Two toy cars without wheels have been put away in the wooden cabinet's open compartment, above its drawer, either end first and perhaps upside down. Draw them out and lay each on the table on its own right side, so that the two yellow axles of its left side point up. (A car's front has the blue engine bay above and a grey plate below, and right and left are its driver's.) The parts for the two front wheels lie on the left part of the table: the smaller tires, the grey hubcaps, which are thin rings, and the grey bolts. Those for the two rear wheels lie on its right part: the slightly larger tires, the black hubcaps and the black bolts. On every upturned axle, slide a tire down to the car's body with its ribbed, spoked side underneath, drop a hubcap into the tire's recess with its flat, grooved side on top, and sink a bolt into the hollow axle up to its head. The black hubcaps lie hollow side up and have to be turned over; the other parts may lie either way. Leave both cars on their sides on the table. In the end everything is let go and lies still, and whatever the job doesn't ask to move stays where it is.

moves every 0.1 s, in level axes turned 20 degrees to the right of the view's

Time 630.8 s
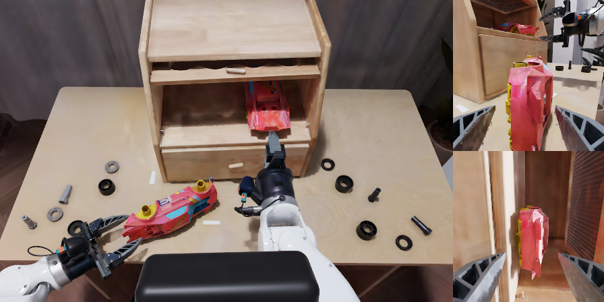C586 R524709283462507592498400506058e611711176 L462744216560505580580501440062e453694108

R493498521499500500500
R493500521
R493499522
R500500500
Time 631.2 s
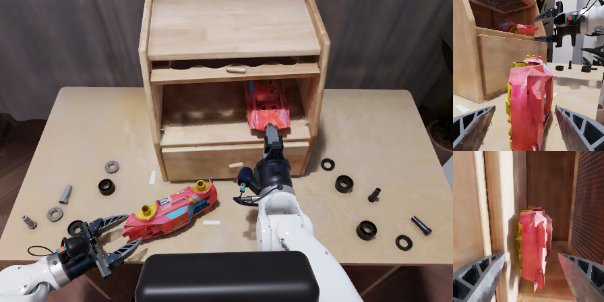C586 R522709288462508592498400508058e608712180 L462744216560505580580501440062e453694108

R500500500
R502501496
R502500496
R502499497e502499498
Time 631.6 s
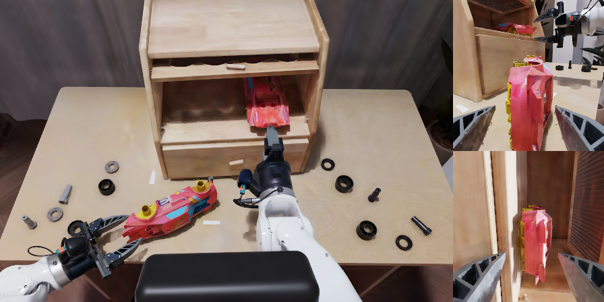C586 R522710287462508592498400508058e609712179 L462744216560505580580501440062e453694108

R501498499
hold
hold
hold
R500499500500500500460
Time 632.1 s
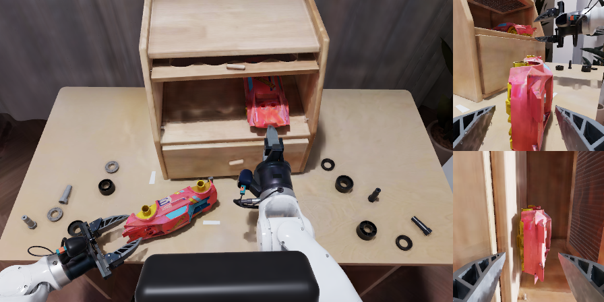C586 R522710287462508592498400507051e609712179 L462744216560505580580501440062e453694108

R500499500500500500460
R500499500500500500460
R500500500500500500476
R500500500500500500492
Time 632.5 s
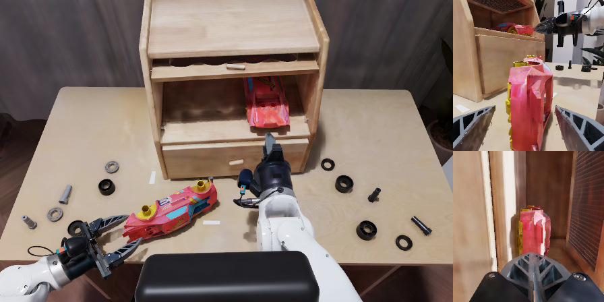C586 R522709287462508592498400507000e609711179 L462744216560505580580501440062e453694108

hold
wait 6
R501498499500500500540
R502496498500499500540
R503495497500499500540
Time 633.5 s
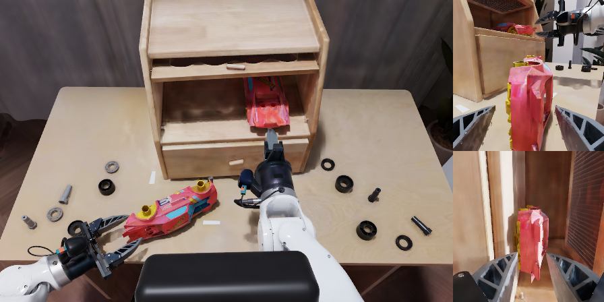C586 R523708286461507592498400507038e610711179 L462744216560505580580501440062e453694108

R504495497500498500527
R503495498500499500514
R502496499500499500505
R500498499
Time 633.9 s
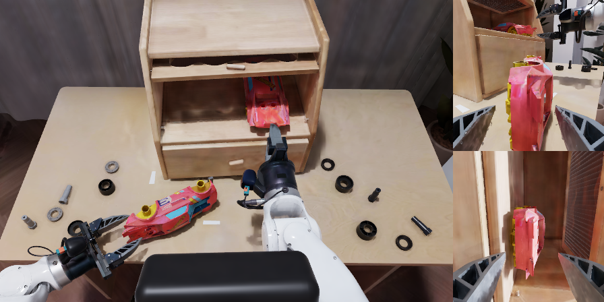C586 R524706285460507591497400507058e612711179 L462744216560505580580501440062e453694108

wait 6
R499500502
R499500504
R498500506
R497501507
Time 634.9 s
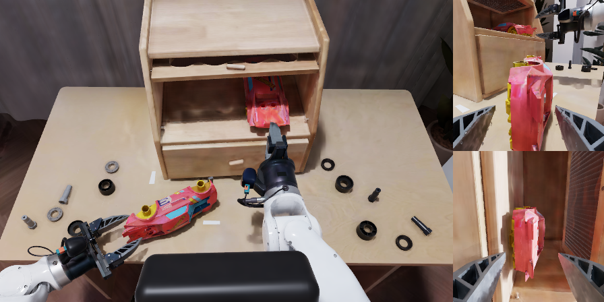C586 R523706286459507591498400507058e611711179 L462744216560505580580501440062e453694108

R497501506
R497501506
R497501507
R497501506
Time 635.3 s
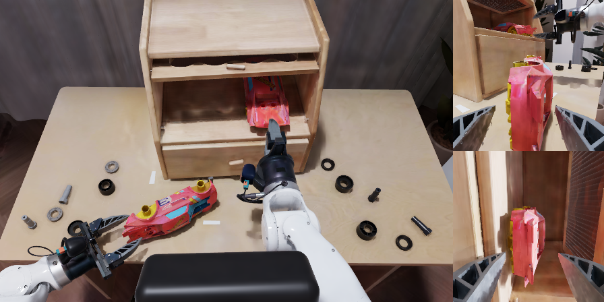C586 R522706289459507591498400507058e610711181 L462744216560505580580501440062e453694108

R498501506
R497501507
R498501506
R497501506
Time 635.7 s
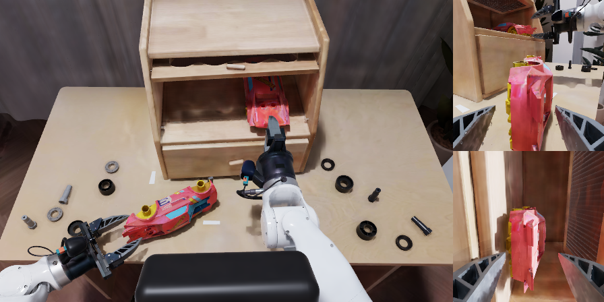C586 R521706291459507591498400507058e608711183 L462744216560505580580501440062e453694108

R497502507
R497501506
R498501506
R497501507
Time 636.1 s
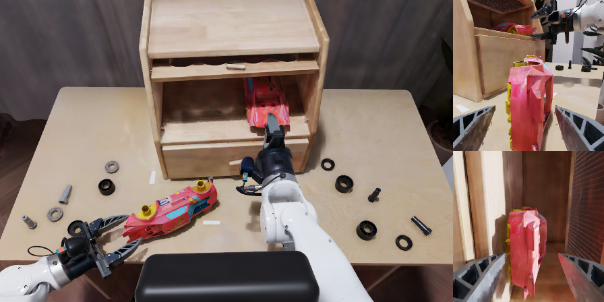C586 R520707293459507591498400507058e607711184 L462744216560505580580501440062e453694108

R498501506
R498501506
R497501507
R497501506
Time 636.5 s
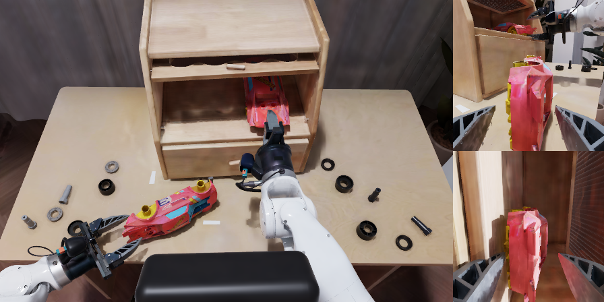C586 R519707296459507591498400507058e605712186 L462744216560505580580501440062e453694108

R497501506
R497501506
R498500505
R499501504
